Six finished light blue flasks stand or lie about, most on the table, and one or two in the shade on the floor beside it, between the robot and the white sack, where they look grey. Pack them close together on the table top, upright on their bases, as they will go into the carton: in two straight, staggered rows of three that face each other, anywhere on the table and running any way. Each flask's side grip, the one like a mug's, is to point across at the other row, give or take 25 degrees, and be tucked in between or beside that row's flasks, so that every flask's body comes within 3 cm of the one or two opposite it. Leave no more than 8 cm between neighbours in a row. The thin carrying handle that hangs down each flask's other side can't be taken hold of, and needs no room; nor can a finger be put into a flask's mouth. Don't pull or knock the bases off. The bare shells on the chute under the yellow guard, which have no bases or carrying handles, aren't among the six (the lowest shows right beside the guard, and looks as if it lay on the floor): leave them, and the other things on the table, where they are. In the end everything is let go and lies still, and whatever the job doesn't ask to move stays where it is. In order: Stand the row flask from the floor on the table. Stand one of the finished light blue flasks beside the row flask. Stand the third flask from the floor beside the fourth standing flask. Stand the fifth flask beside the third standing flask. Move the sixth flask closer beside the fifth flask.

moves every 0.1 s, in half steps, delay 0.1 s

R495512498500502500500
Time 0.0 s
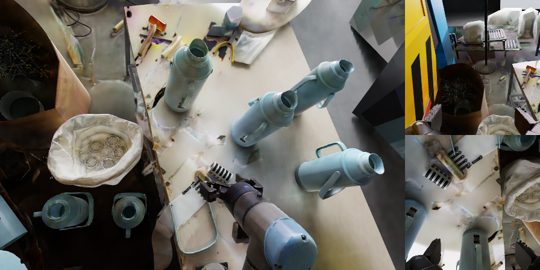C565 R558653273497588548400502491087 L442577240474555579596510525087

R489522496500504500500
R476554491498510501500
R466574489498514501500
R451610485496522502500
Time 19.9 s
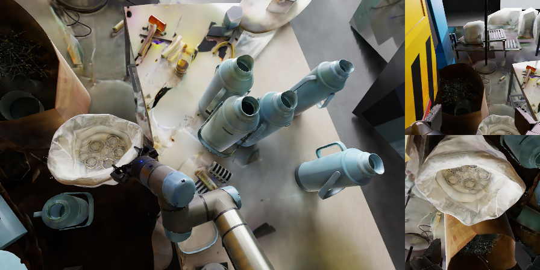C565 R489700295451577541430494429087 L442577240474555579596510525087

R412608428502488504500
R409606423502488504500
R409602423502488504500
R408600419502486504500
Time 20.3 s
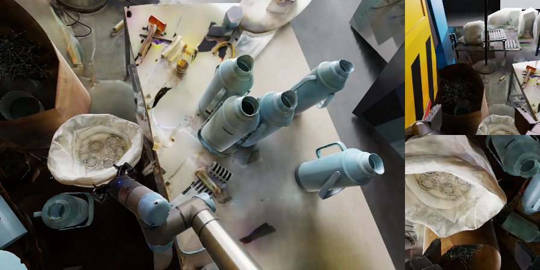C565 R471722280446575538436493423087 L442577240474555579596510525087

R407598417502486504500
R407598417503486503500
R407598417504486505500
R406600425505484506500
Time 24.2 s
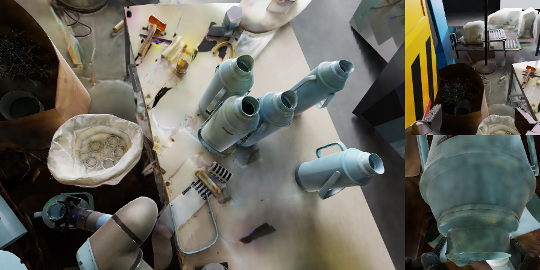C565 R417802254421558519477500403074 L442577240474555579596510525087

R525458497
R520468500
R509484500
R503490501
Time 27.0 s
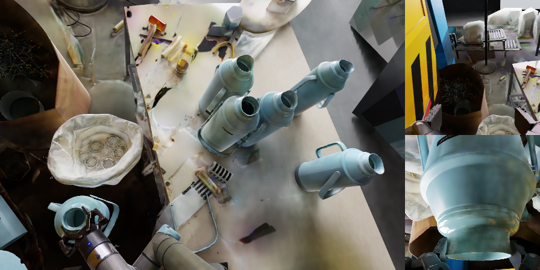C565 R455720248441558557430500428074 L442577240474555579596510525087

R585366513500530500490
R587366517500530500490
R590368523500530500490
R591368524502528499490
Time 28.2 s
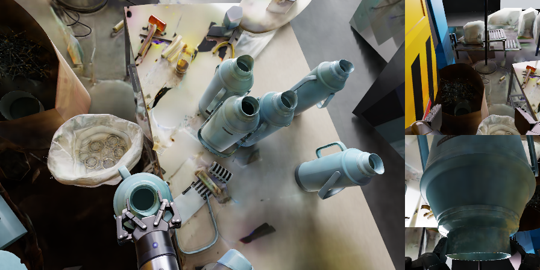C565 R509655262482558580402500478074 L442577240474555579596510525087

R645448543500536500490
R648456540500536500490
R654472539500536500490
R656478538500538500490
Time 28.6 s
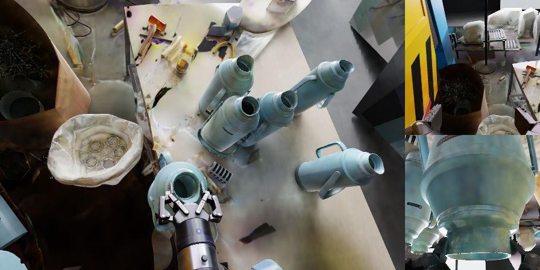C565 R536645269501557582400500501074 L442577240474555579596510525087

R659492539500538500490
R658500537499538498490
R658504537500536500490
R657504535500534500490
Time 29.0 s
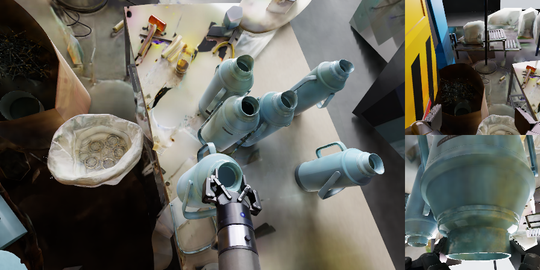C565 R564643276520557580403500524074 L442577240474555579596510525087

R658500537500532500490
R658498537497530499490
R658494542498530501490
R656494543500530500490
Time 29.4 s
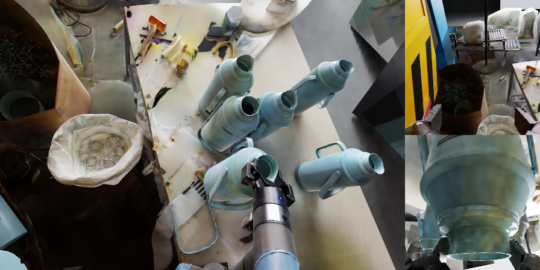C565 R593643283536557574410500543074 L442577240474555579596510525087

R653492546500530500490
R652494547500530500490
R641504552498532501490
R629516555500534500490
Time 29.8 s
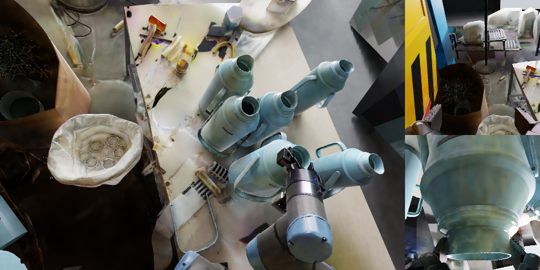C565 R620641291549557566420500560074 L442577240474555579596510525087

R594538560498536501490
R568552561500536500490
R528574560500534500490
R510582555500534500490
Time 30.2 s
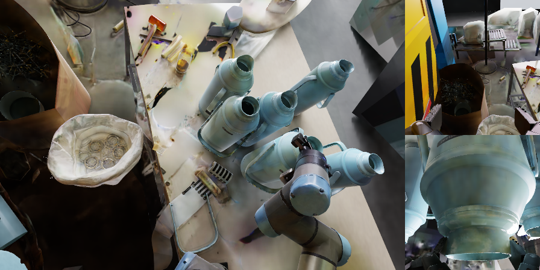C565 R636648301562557553435500576074 L442577240474555579596510525087

R492580541500524500490
R494570529498516501490
R497548512500506500490
R499540507
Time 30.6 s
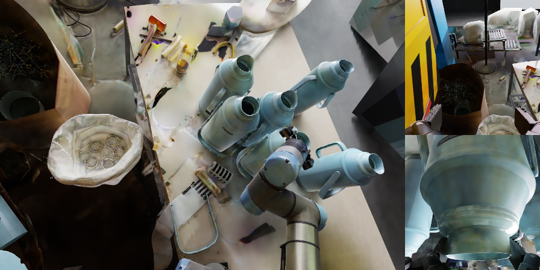C565 R636660308569557544446500584074 L442577240474555579596510525087

R500522500500500500514
R500512500498500501514
R500504500498500501514
R500504500498500501509
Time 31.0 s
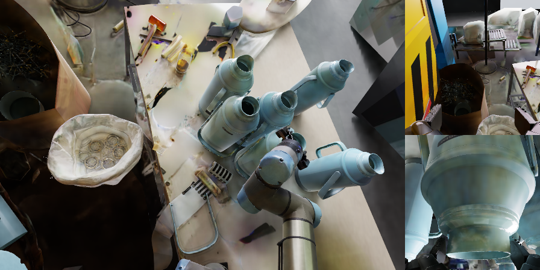C565 R636664308569557544447500585083 L442577240474555579596510525087

hold
hold
R501492502
R501480502
R510460513
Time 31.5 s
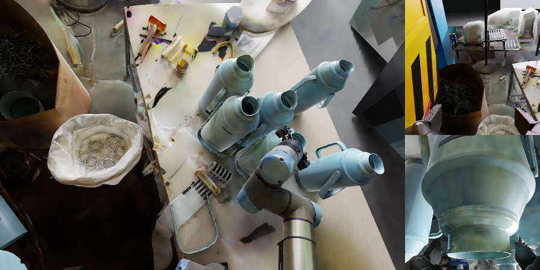C565 R636664309569558543447500585087 L442577240474555579596510525087

R519448522502498499500
R544448552501496497500
R560458574501494497500
R581466599501492497500
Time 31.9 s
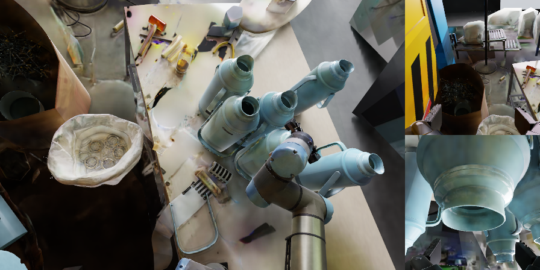C565 R639656312569557545446499584087 L442577240474555579596510525087

R588472609504490498500
R594478618504490498500
R595482619503490497500
R596486618503490497500
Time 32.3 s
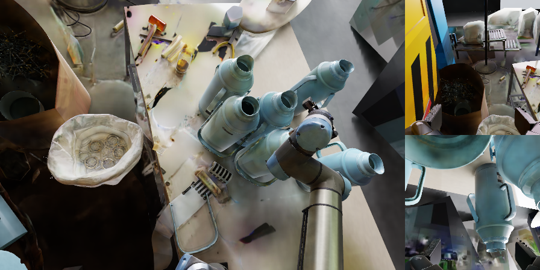C565 R657650334567555550441499581087 L442577240474555579596510525087

R596488618503488497500
R596492618505488496500
R596492618505488496500
R596500618505488496500
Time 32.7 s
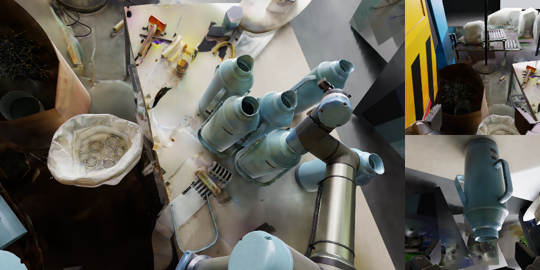C565 R674647356565552556435498576087 L442577240474555579596510525087

R596500618505486496500
R596508618506484493500
R598508618507484490500
R597516616507484490500
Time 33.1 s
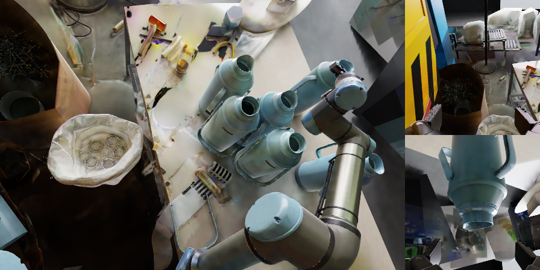C565 R691647377561547564429498570087 L442577240474555579596510525087

R595518615507484490500
R581520599507484492500
R570522585507486492500
R547520555504490494500
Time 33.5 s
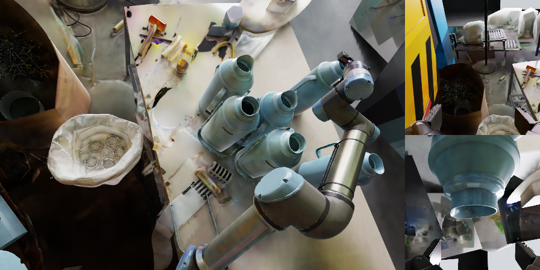C565 R707649397557540572422499562087 L442577240474555579596510525087

R533512538503494497500
R514508516
R508506507
R502506499
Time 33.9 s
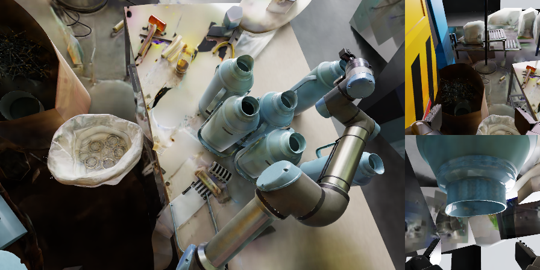C565 R712650403555538575420500559087 L442577240474555579596510525087

R502504499
R500504500
hold
hold
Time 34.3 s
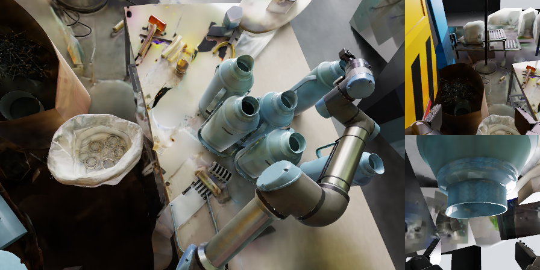C565 R713651403555538574420500559087 L442577240474555579596510525087

R500506500496502502500
R502510499493502503500
R502530499490502507500
R502546499488502508500
R500558500492502506500
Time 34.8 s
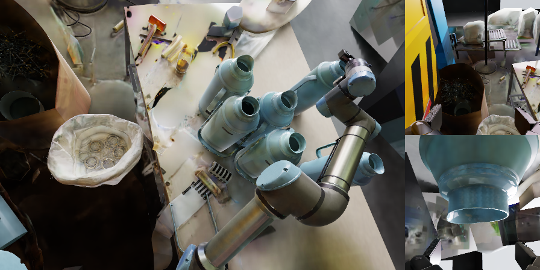C565 R713653403555541573420500560087 L442577240474555579596510525087

R500556500
R498544501
R498532501
R498518501500500500460
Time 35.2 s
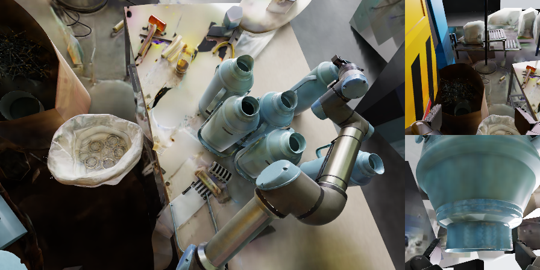C565 R713663403554545571421500561087 L442577240474555579596510525087

R498510501500500500460
R498502501500500500460
R498502501500500500460
R498494501500500500460
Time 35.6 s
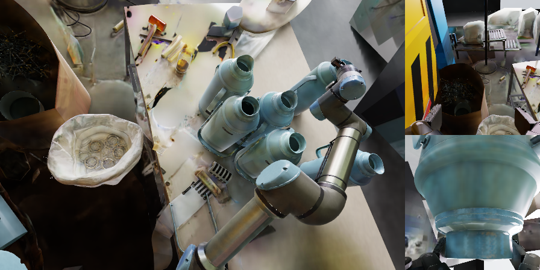C565 R713664403554545571421500561074 L442577240474555579596510525087

R498488501500500500460
R500472500
R500456500
R500456500
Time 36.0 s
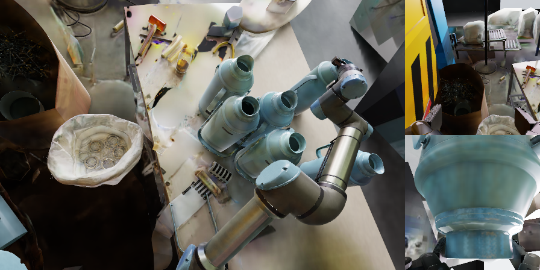C565 R713663403554546570421500561074 L442577240474555579596510525087

R500462500
R499476498
R499482498
R499490498
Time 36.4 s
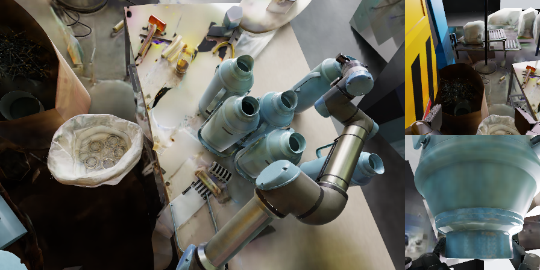C565 R713659403554546570421500561074 L442577240474555579596510525087

R499486498
R499486498
R499488498
R500490500
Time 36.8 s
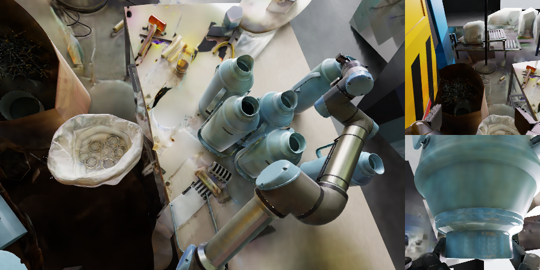C565 R713658403554546570421500561074 L442577240474555579596510525087

R500494500
R500496500
hold
hold
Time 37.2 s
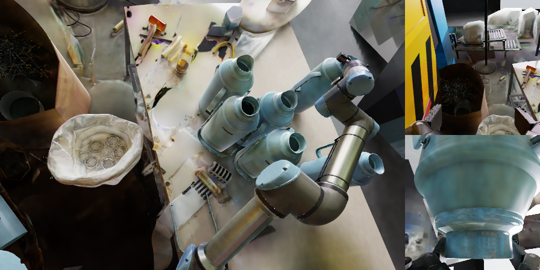C565 R713657403554545571421500561074 L442577240474555579596510525087

hold
R496500491500498500490
R492500484500494500490
R478496457500484500490
R469494437500478500490
R449494400498466501490
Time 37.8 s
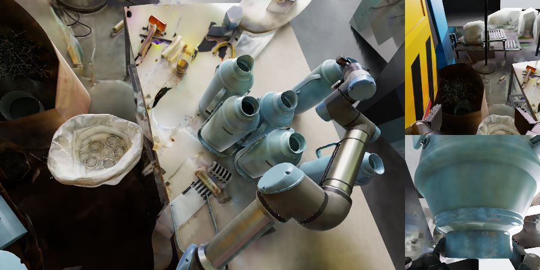C565 R712657401552545573419500558074 L442577240474555579596510525087

R440488380500458500490
R435492363498452501490
R432490362500452500490
R434494361500452500490
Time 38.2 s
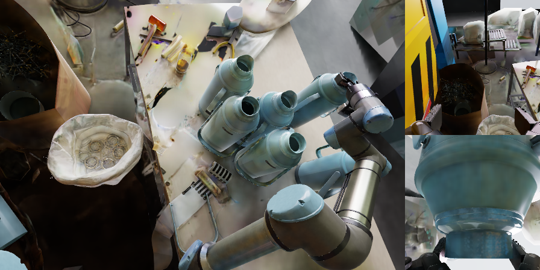C565 R701656380532546583407500536074 L442577240474555579596510525087

R433496359500452500490
R434500361500454500490
R434504361500458500490
R437510368500462500490
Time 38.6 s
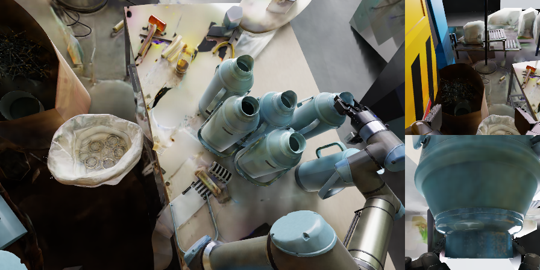C565 R687655352504546589400500504074 L442577240474555579596510525087

R440512376500468500490
R449516394500474500490
R455518408500478500490
R468528435500484500490
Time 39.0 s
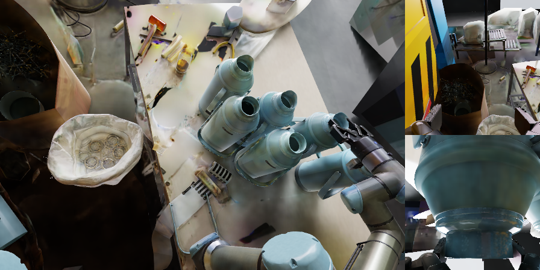C565 R677657330486547587401500484074 L442577240474555579596510525087

R476532452502488499490
R488534475
R496528486
R499518498501500502514
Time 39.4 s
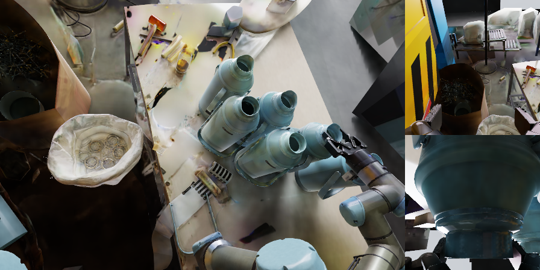C565 R673662322481546587403501478074 L442577240474555579596510525087

R500510500499500503514
R503504501499500503514
R503504501498500501509
R503504501
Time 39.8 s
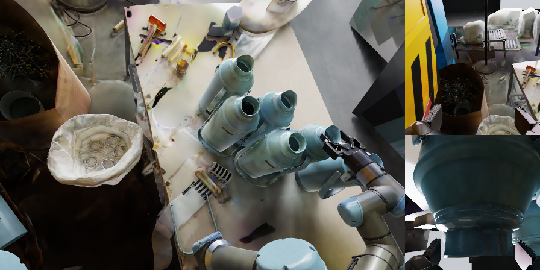C565 R673664322480546586403500478087 L442577240474555579596510525087

R501504502
hold
hold
hold
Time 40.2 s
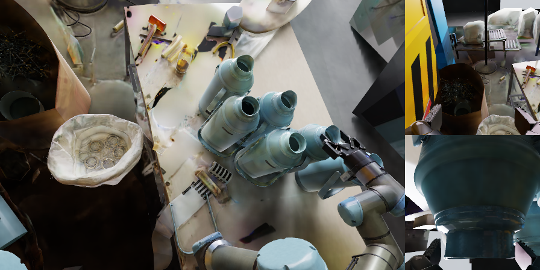C565 R673664322480547586403500478087 L442577240474555579596510525087

hold
R502488499
R502474499
R510454493
R518440487497500499500
R548444467488500497500
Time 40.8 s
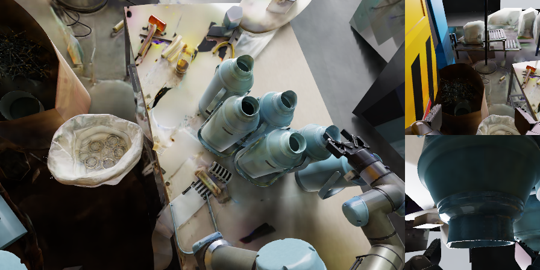C565 R673661322480547586403499478087 L442577240474555579596510525087

R572456451480500494500
R607474431472498491500
R622484422470498492500
R634490414465498492500
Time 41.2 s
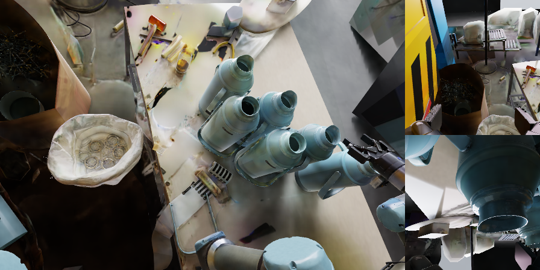C565 R688652313481558579403500477087 L442577240474555579596510525087

R632492413465498492500
R619494423468498493500
R601496433475498494500
R568498456483498497500
